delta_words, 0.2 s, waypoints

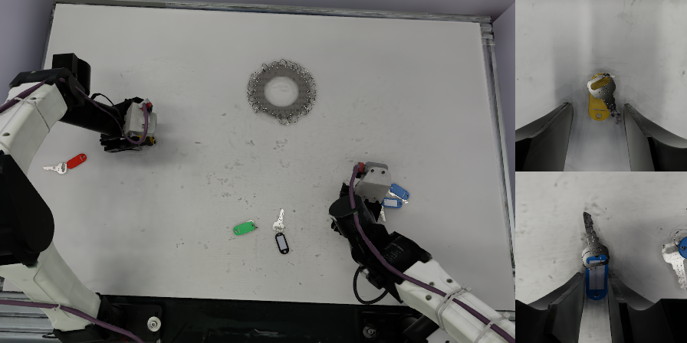R 205 748 87, 11 77 62, 99 -1 -16, 21. L -269 743 255, 59 81 0, -4 3 -100, 51. Camera 767, 1 97 22, 100 -1 0

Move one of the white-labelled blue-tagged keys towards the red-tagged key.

R right 1 down 6 near 5 tipnear 2 cw 1 close 21 L right 4 down 12 near 6 tipnear 2 tipright 1 open 1
